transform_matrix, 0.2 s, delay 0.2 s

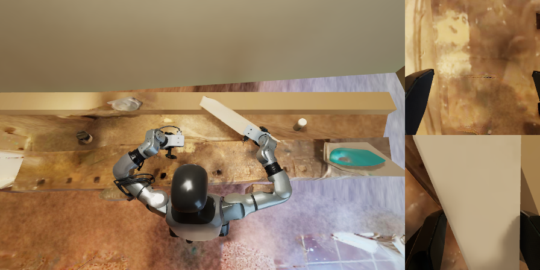R 351 -277 102, 61 4 -79, 70 -49 52, 52. L 259 107 101, -1 -42 -91, -100 1 1, 81. Camera -40 -36 1045, 37 2 -93, 4 -100 -1
right matrix: 0.368 0.704 0.608 0.351 0.872 -0.488 0.037 -0.277 0.323 0.517 -0.793 0.102; gripper: 0.052
left matrix: -0.009 -1.000 -0.013 0.259 -0.906 0.014 -0.424 0.107 0.424 0.009 -0.906 0.101; gripper: 0.081

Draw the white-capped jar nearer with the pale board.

right matrix: 0.491 0.554 0.672 0.349 0.832 -0.527 -0.174 -0.342 0.257 0.645 -0.720 0.123; gripper: 0.035
left matrix: -0.009 -1.000 -0.013 0.259 -0.906 0.014 -0.424 0.108 0.424 0.008 -0.906 0.101; gripper: 0.082
